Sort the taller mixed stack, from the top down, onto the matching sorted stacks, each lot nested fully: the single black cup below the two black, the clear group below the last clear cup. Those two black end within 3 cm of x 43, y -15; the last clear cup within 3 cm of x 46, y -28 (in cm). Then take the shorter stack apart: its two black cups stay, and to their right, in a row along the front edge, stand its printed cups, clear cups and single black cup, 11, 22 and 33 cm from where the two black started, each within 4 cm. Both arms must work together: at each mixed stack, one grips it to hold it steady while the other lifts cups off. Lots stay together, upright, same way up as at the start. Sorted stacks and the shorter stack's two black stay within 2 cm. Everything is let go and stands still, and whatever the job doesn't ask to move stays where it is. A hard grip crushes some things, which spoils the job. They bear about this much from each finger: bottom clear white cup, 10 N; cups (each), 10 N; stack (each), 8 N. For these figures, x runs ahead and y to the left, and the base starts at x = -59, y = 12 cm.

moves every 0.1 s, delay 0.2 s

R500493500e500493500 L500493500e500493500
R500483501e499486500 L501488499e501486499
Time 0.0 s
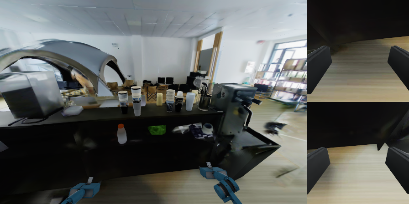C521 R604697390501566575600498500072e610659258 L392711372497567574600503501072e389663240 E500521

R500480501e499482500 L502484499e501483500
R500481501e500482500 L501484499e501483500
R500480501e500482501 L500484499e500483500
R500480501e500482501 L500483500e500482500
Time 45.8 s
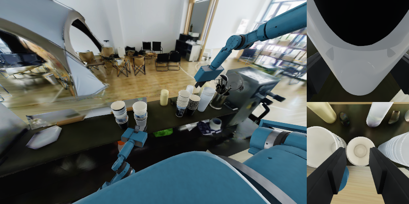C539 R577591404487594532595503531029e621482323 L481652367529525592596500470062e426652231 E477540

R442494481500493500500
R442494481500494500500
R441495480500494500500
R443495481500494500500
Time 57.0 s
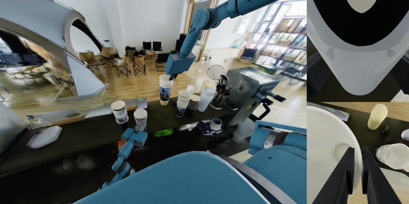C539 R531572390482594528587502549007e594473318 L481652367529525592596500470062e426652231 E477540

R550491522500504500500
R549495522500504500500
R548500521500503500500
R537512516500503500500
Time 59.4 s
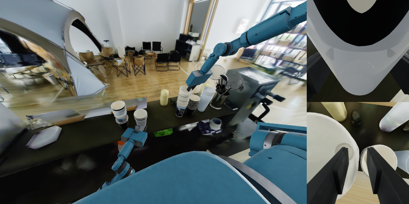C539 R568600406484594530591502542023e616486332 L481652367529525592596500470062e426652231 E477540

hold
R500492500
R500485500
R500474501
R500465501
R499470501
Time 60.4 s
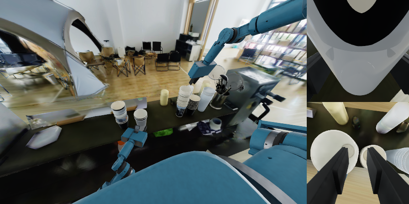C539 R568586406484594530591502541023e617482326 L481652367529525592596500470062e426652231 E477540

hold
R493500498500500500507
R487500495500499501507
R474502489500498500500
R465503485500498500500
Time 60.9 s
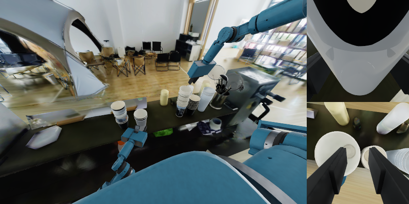C539 R566585406484594530591502542028e615481325 L481652367529525592596500470062e426652231 E477540

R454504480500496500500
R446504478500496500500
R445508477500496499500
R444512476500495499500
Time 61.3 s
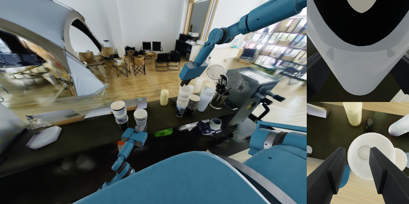C539 R549586399482594529589503545029e606479325 L481652367529525592596500470062e426652231 E477540

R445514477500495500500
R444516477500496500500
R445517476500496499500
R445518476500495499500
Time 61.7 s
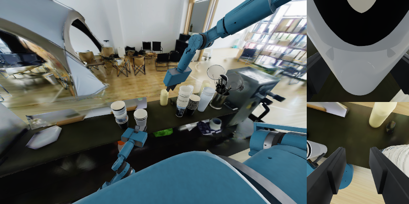C539 R525591389480594529586503551029e587477325 L481652367529525592596500470062e426652231 E477540

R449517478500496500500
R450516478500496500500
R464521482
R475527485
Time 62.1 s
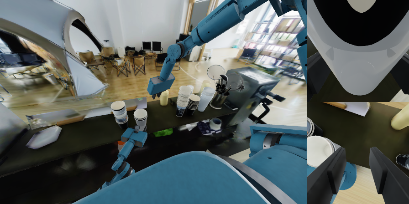C539 R502598379479594527583503556029e569480325 L481652367529525592596500470062e426652231 E477540

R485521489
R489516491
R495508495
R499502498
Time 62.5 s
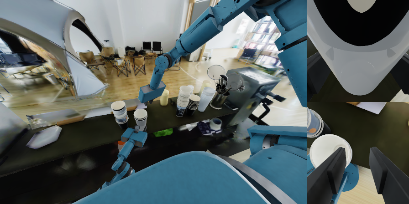C539 R492607374478594527582503557029e557483325 L481652367529525592596500470062e426652231 E477540

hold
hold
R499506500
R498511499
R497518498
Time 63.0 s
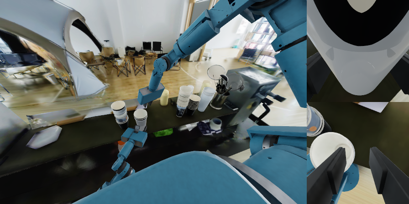C539 R491609373478594527582503557029e555485325 L481652367529525592596500470062e426652231 E477540

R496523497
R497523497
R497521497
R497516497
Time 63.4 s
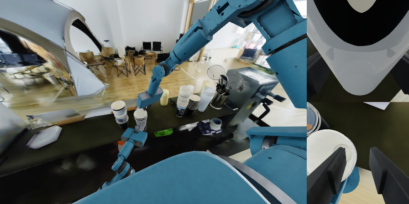C539 R489616372478594527582503557029e551488327 L481652367529525592596500470062e426652231 E477540

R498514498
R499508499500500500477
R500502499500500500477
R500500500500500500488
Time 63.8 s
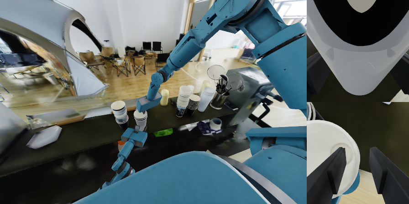C539 R488623372478594527582503557024e547492329 L481652367529525592596500470062e426652231 E477540

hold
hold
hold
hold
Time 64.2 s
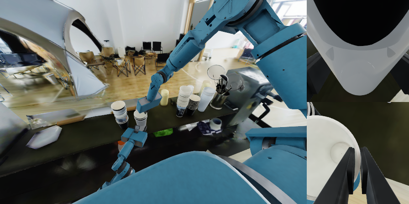C539 R488623371478594527582503557006e547492329 L481652367529525592596500470062e426652231 E477540

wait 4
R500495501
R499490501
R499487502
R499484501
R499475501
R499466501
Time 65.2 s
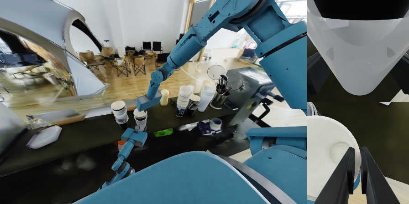C539 R488619372479594527582503557006e549490328 L481652367529525592596500470062e426652231 E477540

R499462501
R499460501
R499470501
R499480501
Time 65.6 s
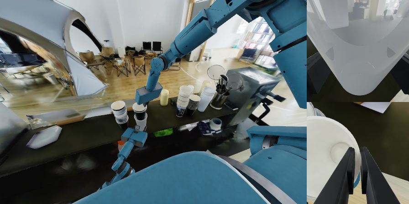C539 R488605372479594527582503557006e553484323 L481652367529526592596500470062e426652231 E477540

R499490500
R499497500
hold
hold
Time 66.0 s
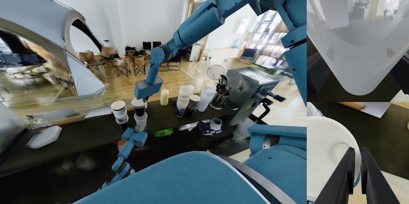C539 R488598372478594527582503557006e556481320 L481652367529525592596500470062e426652231 E477540

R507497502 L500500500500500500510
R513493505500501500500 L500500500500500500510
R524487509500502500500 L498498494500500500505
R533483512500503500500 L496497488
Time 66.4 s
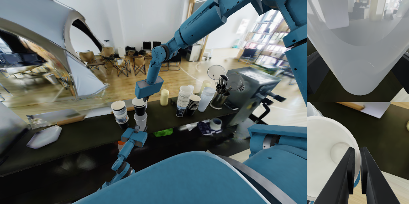C539 R489597373478594527583503556006e559480320 L481652367529525592596500470069e426653231 E477540

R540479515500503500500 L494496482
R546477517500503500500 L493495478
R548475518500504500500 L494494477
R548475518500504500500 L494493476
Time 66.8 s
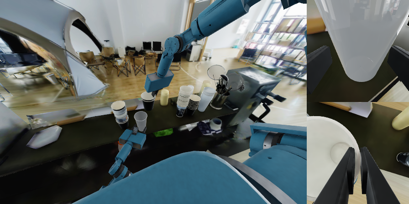C539 R504590378480594528585503553006e571476320 L479650361528525593596500471072e423654227 E477540

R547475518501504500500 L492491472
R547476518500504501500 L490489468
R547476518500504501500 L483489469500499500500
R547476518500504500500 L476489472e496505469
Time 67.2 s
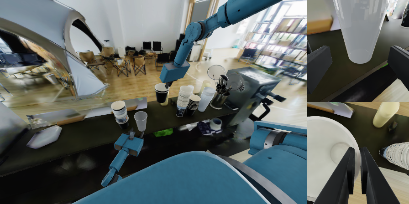C539 R525580385482594529587502549006e588473318 L475646350528525593596500471072e419657219 E477540

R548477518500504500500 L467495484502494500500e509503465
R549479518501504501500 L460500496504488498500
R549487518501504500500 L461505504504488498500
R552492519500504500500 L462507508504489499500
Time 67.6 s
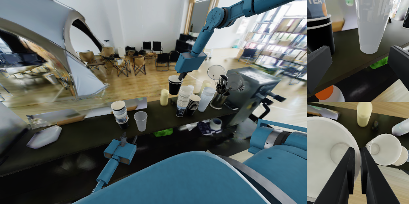C539 R546570393483594529590502544006e603473316 L464643341522523595597501477072e419658207 E477540

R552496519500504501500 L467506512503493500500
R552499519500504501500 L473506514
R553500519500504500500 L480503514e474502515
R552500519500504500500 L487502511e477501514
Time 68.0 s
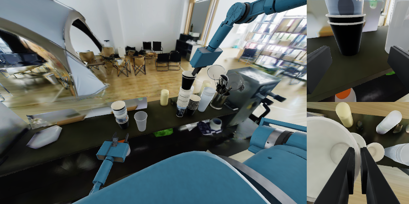C539 R568567401485594531592502539006e617476315 L449645345510517598599500490072e423658202 E477540

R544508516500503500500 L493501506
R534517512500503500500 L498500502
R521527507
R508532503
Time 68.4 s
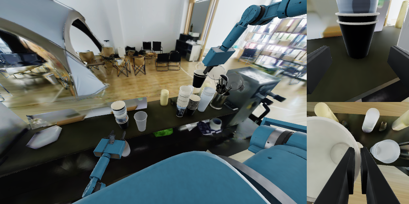C539 R588569408487594532594502534006e627481317 L445646348510517598599501490072e416659206 E477540

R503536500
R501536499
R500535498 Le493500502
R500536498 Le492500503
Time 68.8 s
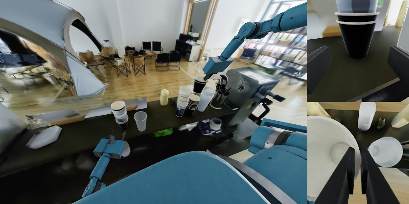C539 R592583410487594532594501534006e631485321 L445646348510517598599501490072e415659206 E477540

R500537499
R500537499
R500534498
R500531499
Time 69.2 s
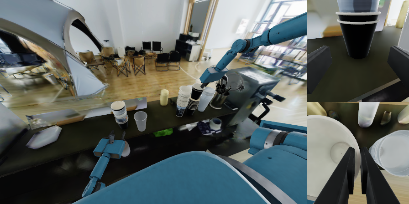C539 R592598410487594532594501534006e631489326 L444646349510517598599500490072e414659206 E477540

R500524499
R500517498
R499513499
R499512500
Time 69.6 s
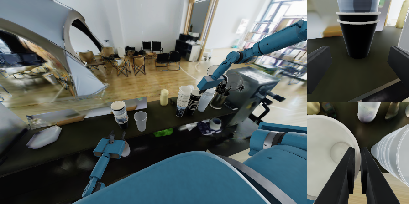C539 R592610410487594532594501534006e630493332 L444646349510517598599500490072e414659206 E477540

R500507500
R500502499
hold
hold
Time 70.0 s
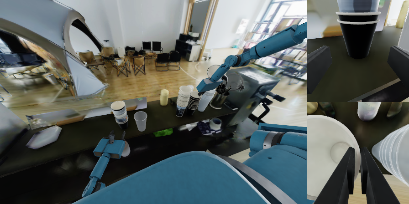C539 R592614410487594532594501534006e630494334 L444646349510517598599500490072e414659207 E477540

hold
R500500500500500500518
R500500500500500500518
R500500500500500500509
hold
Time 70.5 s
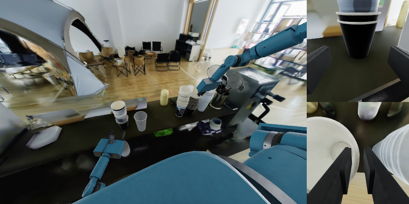C539 R591614409487594532594502534019e630494334 L444646349510517598599500490072e414659207 E477540

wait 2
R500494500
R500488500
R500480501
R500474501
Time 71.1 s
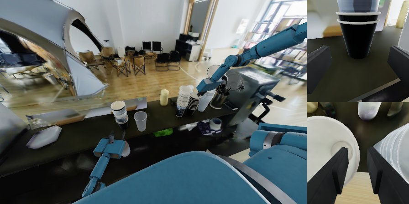C539 R591613409487594531594502534024e630494333 L444646349510517598599500490072e414659207 E477540

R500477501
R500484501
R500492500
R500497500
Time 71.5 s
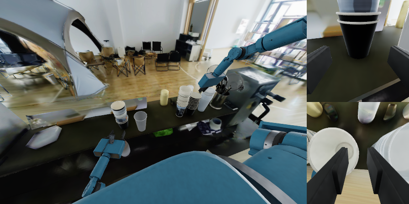C539 R592604409487594531594502533024e631491329 L444646349510517598599500490072e414659207 E477540

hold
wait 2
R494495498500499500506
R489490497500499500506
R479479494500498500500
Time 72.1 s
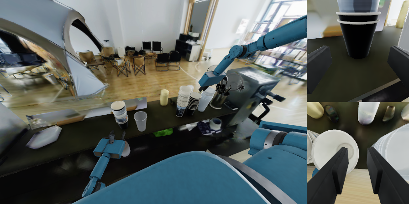C539 R591602409487594531594502533025e630490328 L444646349510517598599500490072e414659207 E477540

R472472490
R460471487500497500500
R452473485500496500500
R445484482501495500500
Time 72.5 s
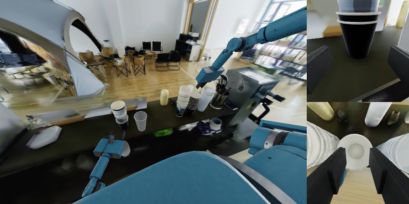C539 R581593406486594531593502536029e624485325 L444646349510517598599500490072e414659207 E477540

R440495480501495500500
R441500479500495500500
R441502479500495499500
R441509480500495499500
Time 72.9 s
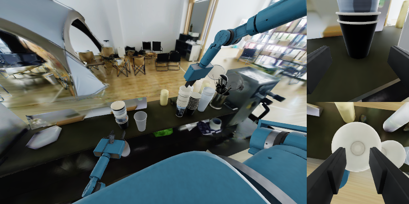C539 R557587398484594531591502542029e610478323 L444646349510517598599500490072e414659207 E477540

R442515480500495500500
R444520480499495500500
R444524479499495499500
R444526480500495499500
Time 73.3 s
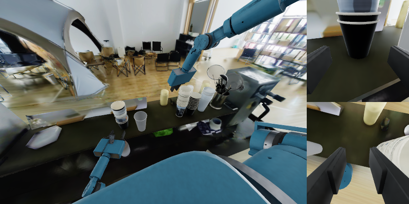C539 R532591389481594529587502548029e591477324 L444646349510517598599500490072e414659207 E477540

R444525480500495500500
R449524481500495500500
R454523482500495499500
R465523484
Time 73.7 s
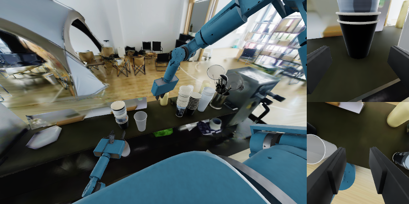C539 R508602381480594528584502554029e571480327 L444646349510517598599500490072e414659207 E477540

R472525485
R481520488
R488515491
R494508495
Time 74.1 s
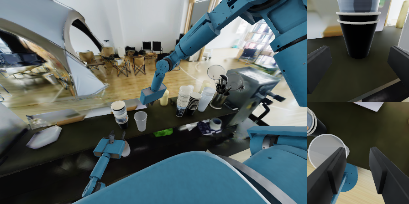C539 R493611374479594527582502557029e556485327 L444646349510517598600500490072e414659207 E477540

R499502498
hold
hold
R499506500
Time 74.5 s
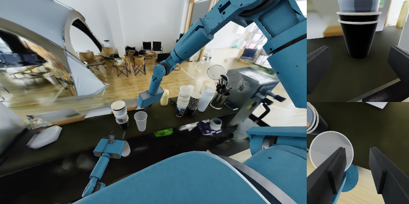C539 R491614373479594527582502558029e552487327 L444646349510517598599500490072e414659207 E477540

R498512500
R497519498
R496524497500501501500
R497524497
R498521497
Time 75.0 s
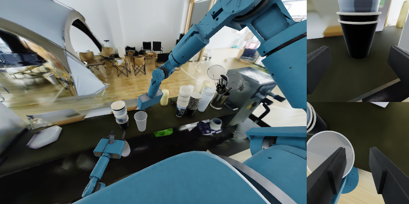C539 R490620373479594528582502557029e549490329 L444646349510517598599500490072e414659207 E477540

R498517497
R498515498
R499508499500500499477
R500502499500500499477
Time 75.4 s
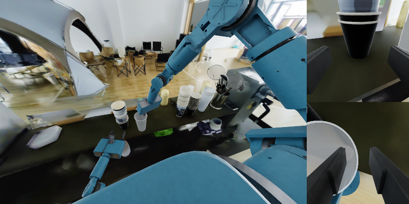C539 R488628372478594528582502557029e545495331 L444646349510517598599500490072e414659207 E477540

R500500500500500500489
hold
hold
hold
